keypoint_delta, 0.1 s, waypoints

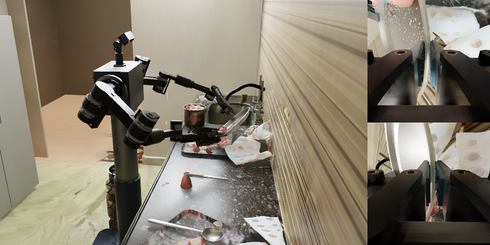R 226 721 1764, 77 19 61, 30 74 -61, 6. L 314 710 2027, 26 34 -90, 67 61 42, 5. Camera 857, 0 34 94, 100 0 0

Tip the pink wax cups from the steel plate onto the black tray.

R492497503508495492506485498 L499493500500486495506495501
